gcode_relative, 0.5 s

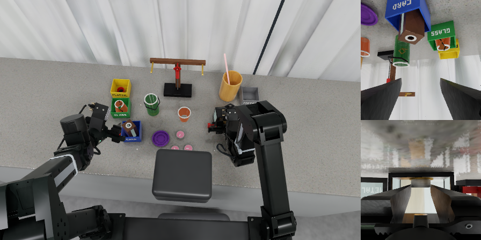R 442 -174 27, 87 5 -49, -5 100 1, 33. L 337 264 183, 74 -23 -63, 30 95 0, 55. Camera -17 17 920, 45 1 -89, 2 -100 0

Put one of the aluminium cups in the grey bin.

T1 G91 G1 X-22.8 Y-2.4 Z7.6 A0.0 B0.2 C0.0 S26.7
T2 G91 G1 X0.0 Y0.0 Z0.0 A0.0 B0.0 C0.0 S55.7
